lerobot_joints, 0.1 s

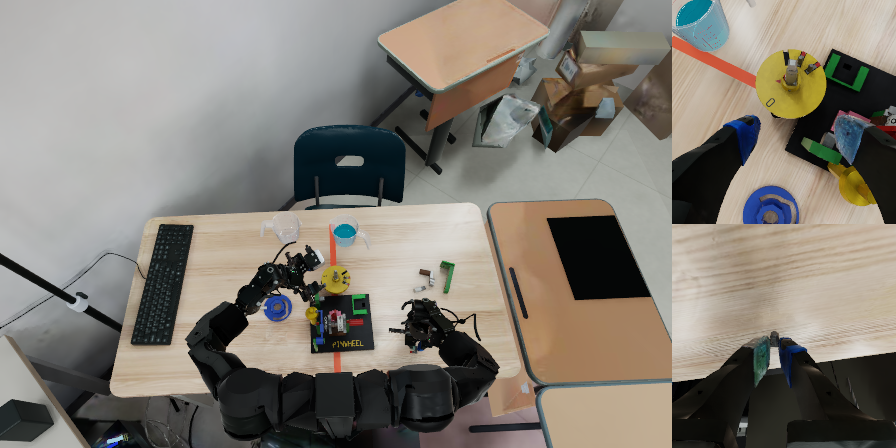R joints 21 43 -50 73 63 -29 -73, 182 -234 32, -25 -2 -97, -16 -99 6, 6. L joints -50 -35 67 74 -52 -28 36, 364 42 156, 29 -58 -76, -90 -45 0, 55. Camera -87 -10 1242, 50 0 -87, -3 -100 -2
{"right_j1.pos": 21.5, "right_j2.pos": 43.2, "right_j3.pos": -50.5, "right_j4.pos": 72.9, "right_j5.pos": 63.1, "right_j6.pos": -29.5, "right_j7.pos": -73.0, "right_grip.pos": 7, "left_j1.pos": -49.7, "left_j2.pos": -35.1, "left_j3.pos": 66.5, "left_j4.pos": 74.2, "left_j5.pos": -52.0, "left_j6.pos": -27.9, "left_j7.pos": 36.1, "left_grip.pos": 60}

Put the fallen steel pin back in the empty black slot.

{"right_j1.pos": 8.5, "right_j2.pos": 49.0, "right_j3.pos": -45.9, "right_j4.pos": 90.7, "right_j5.pos": 63.0, "right_j6.pos": -42.5, "right_j7.pos": -57.7, "right_grip.pos": 0, "left_j1.pos": -49.7, "left_j2.pos": -35.1, "left_j3.pos": 66.5, "left_j4.pos": 74.2, "left_j5.pos": -52.0, "left_j6.pos": -27.9, "left_j7.pos": 36.1, "left_grip.pos": 61}
